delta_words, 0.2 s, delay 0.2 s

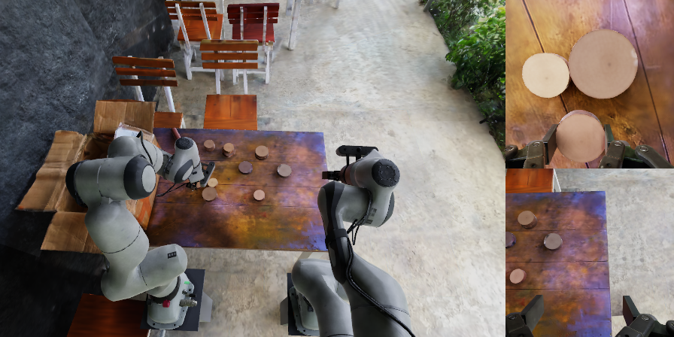R 329 892 487, 2 89 46, 100 -1 -4, 88. L -258 1244 635, -2 100 -1, -34 -1 -94, 52. Camera 1277, 1 86 50, 100 -1 0

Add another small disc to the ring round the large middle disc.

R open 1 L right 14 down 10 away 3 tipright 1 close 41
